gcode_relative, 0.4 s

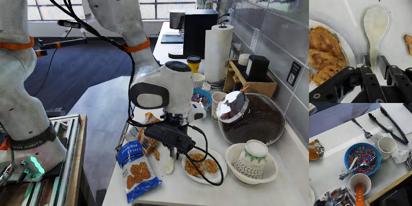R 447 -79 16, 0 -1 -100, -73 69 0, 22. Camera 295 -525 557, 15 82 -56, 98 -21 -4

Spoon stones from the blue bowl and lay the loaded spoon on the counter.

G91 G1 X-0.1 Y0.0 Z-0.7
